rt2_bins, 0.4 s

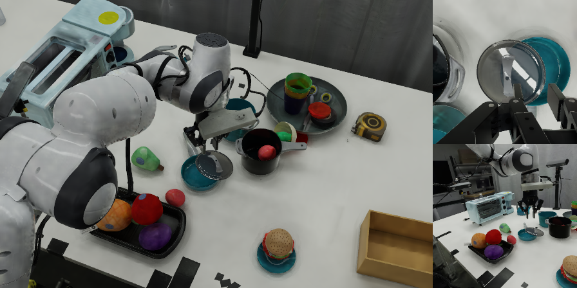R 649 -138 128, -11 0 -99, -71 70 8, 32. Camera -30 -432 1139, 55 22 -80, 36 -93 -1

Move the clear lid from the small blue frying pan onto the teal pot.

0 132 124 119 128 129 129 162
